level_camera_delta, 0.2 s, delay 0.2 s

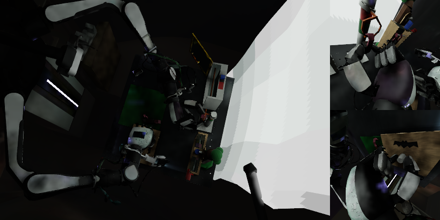R -105 1129 151, -15 99 5, -26 0 -96, 17, tips 20 93 72, 20 50 76, 16 74 8, 35 72 0, 52 73 -14. L 149 1061 249, 88 42 -21, -24 0 -97, 22, tips 33 -93 68, 30 -43 69, 21 -72 11, 36 -69 -3, 50 -67 -14. Camera 1162, 0 97 26, 100 0 0

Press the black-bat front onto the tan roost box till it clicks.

R500500500500500500483i500499500l500500500 L500514500500500500478l500500500
